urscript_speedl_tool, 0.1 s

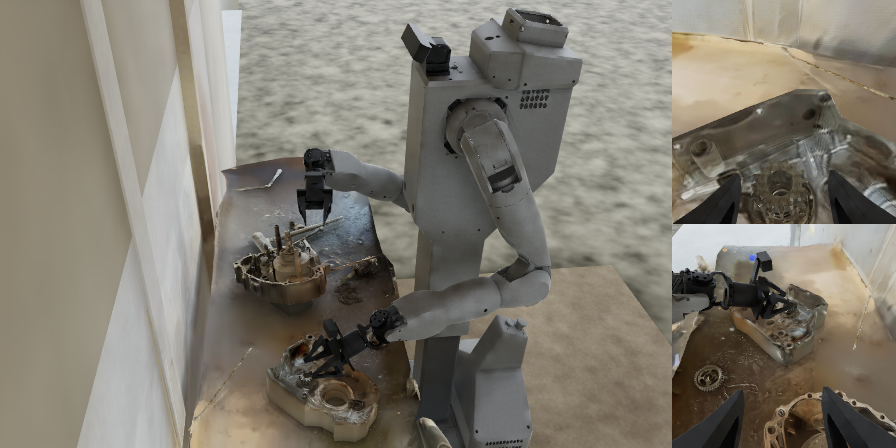R -59 1025 1510, 2 38 -93, -100 0 -2, 48. L -60 1220 1148, -87 35 -34, -36 1 93, 53. Camera 1319, 0 56 83, 100 0 0

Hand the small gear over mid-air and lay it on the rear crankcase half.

speedl(in_tool([0.000, 0.000, 0.000, 0.00, 0.00, 0.00]), a=5) # right
rq_move(118) # right
speedl(in_tool([0.067, 0.002, -0.178, -0.01, 0.01, 0.02]), a=5) # left
rq_move(101) # left
